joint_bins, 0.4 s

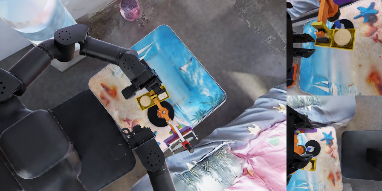R joints -69 -65 89 -134 21 -12 82, 284 -178 277, 2 0 -100, 14 99 0, 71. L joints -62 19 -83 -73 -50 -34 -57, 499 -26 176, 25 -21 -95, 12 98 -18, 20. Camera 313 -153 1497, 7 9 -99, 78 -62 0

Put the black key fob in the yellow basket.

128 128 128 128 128 128 128 175 126 143 132 110 134 126 122 93
